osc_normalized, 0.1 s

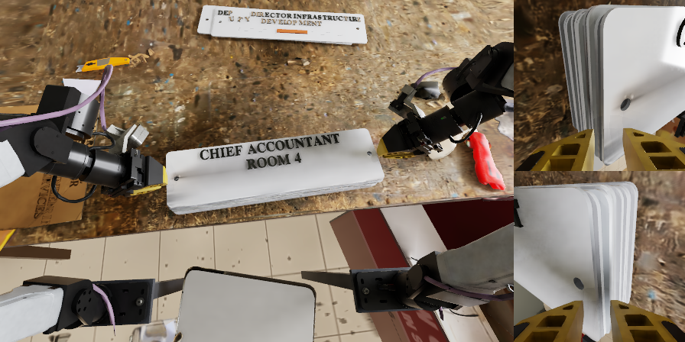R 277 -296 75, -11 60 -79, 5 -79 -61, 18. L 222 186 79, 2 -58 -81, 12 -80 58, 19. Camera 54 4 554, 36 -3 -93, -4 -100 2

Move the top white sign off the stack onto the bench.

[-0.001, 0.000, -0.021, -0.002, 0.002, -0.003, 0.62, 0.000, 0.000, -0.021, 0.004, 0.000, 0.002, 0.61]
